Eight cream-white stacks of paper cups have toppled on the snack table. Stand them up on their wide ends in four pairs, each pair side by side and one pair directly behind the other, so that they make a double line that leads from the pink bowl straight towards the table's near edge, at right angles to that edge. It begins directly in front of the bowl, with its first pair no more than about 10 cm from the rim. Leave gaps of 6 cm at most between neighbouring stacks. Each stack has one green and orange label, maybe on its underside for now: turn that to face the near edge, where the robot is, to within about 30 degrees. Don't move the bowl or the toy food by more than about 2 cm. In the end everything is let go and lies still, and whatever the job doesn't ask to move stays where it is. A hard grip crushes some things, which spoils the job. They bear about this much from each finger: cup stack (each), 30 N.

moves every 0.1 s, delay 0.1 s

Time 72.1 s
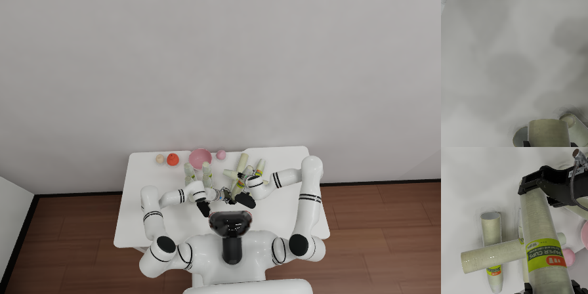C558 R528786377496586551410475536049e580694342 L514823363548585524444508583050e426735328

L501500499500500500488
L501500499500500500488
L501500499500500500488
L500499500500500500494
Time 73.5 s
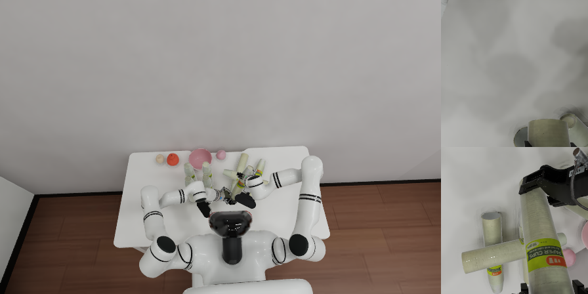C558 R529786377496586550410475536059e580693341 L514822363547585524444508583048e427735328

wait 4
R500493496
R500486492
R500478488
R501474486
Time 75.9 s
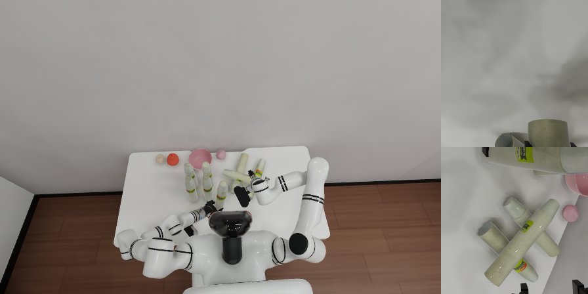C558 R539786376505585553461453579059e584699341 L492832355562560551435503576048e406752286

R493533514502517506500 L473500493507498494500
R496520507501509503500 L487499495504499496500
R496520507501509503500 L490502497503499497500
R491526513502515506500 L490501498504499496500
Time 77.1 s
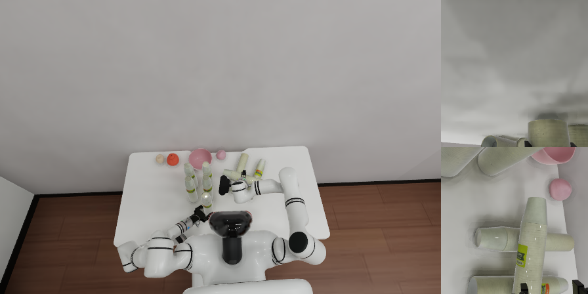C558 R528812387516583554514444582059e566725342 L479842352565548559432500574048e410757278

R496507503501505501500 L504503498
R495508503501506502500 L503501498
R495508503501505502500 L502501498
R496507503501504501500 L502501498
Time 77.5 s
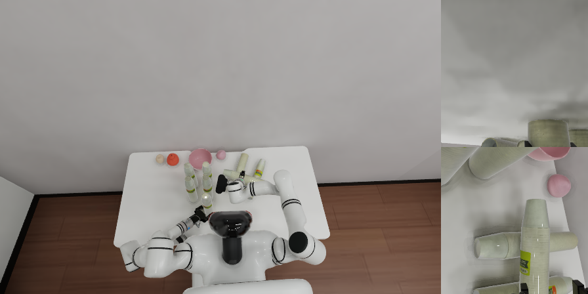C558 R527815388518582554521443580059e561728341 L480842353565547560432500574048e411758279

R496506503501504501500 L502501498
R496506502501504501500 L502501498
R496506502501504501500 L502501498
R497504502501503501500
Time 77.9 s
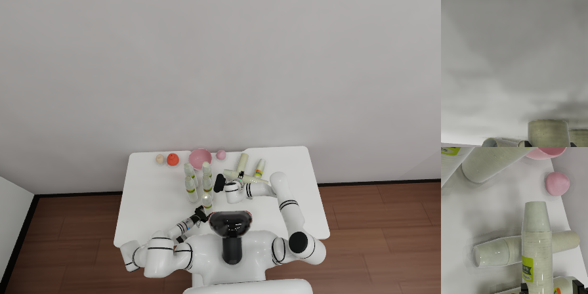C558 R525818389520582554526443578059e558730340 L480842352565547559433500574048e411758279

R498501501
hold
hold
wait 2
R501506504 L499501500500500500514
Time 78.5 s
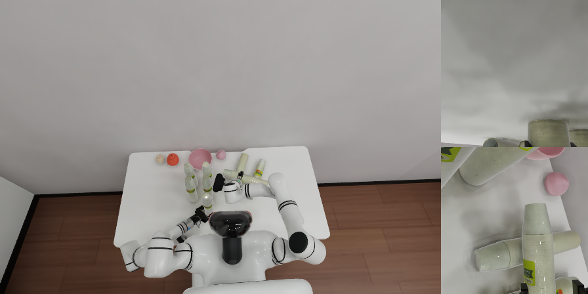C558 R525818389520582554528442577059e557732339 L481842352565547559433500574048e411758279

R501512508 L499500500500500500513
R504519511 L500500500500500500509
R505523512 L500498502
R507522512 L498498501
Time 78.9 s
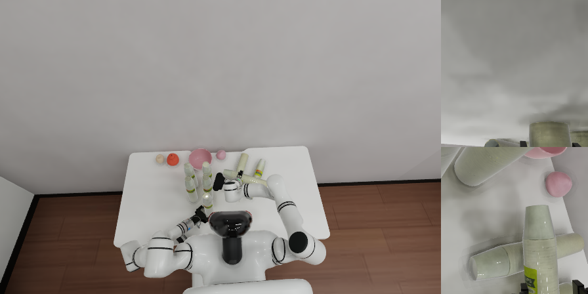C558 R525825394520582554528442577059e555734338 L481843352565548559433500574059e411758279

R506520511 L498498500
R506517510 L494496497
R505514508 L491494495
R504510505 L487492492
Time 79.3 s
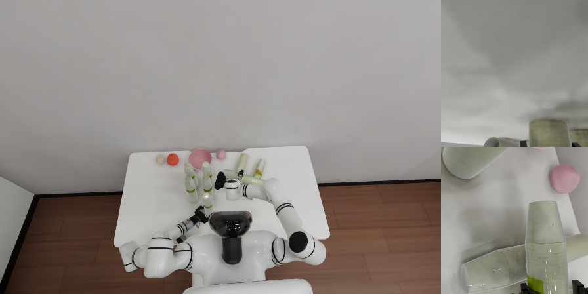C558 R527831398520582554528442577059e553737336 L479841350565548559433500574059e410756277

R503507503 L486491489
R502504501500500500494 L485490488
R501502500500500500494 L485490488
R501501500500500500488 L486490488
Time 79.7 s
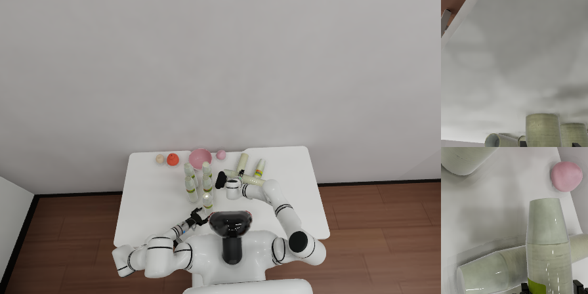C558 R527833399520582554529442577054e553738335 L474837346565548559433500574059e405753273

R501501500500500500488 L487490488
R501501499500500500488 L490489491
R501501499500500500488 L492488494
R501493500500500500494 L495487496
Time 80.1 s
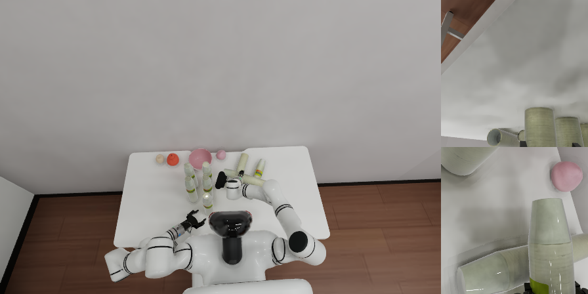C558 R527833399520582554529442577050e553738335 L470833342565547559433500574059e401748270

R501485500500500500494 L496487498
R500477501500500500494 L496486499
R499475500500500500504 L496487499
R499478501 L496490499
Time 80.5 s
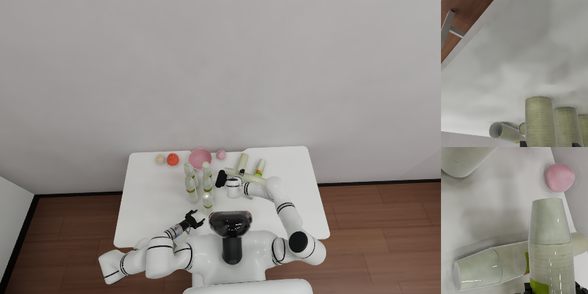C558 R528826399520582554528442577050e556735338 L469828341565547559433500574059e399744268

R499487500 L497494500
R499489500 L498495501
R499488500 L498494501
R499488501 L498494501
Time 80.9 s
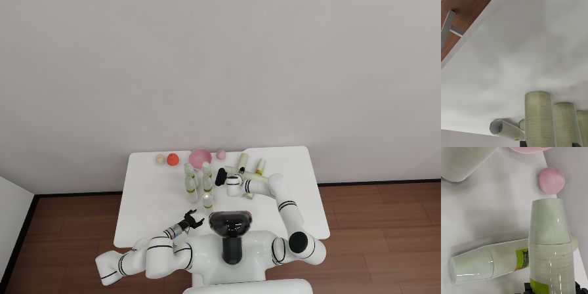C558 R528821399520582554528442577050e557731339 L469825341566547559433500574059e397742267

R500490501 L498496500
R500491500 L499496500
R500491500 L499496501
R499492500 L498496501
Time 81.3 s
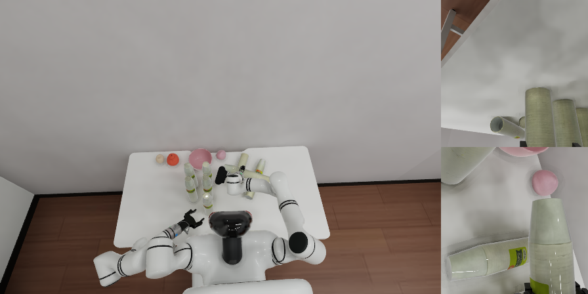C558 R528817399520582554528442577050e558729340 L468824340565548559433500574059e397741266

R499493500 L498497501
R499495500 L498498501
R499498500 L499499501
hold
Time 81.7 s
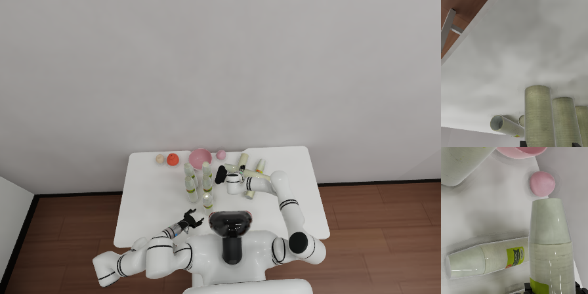C558 R528816399520582554528442577050e559728341 L468823340565548559433500574059e396740266

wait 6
R499498497500499503500
R497497493499498505500
R497495489498496508500
R494494486498495511500
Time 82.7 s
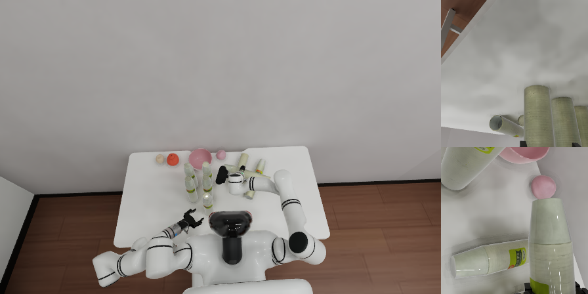C558 R526814396513584553530446579050e566727341 L468823341565548559433500574059e396740266

R494493482498494514500
R492492478498493517500
R492491476498493518500
R492491475498493517500
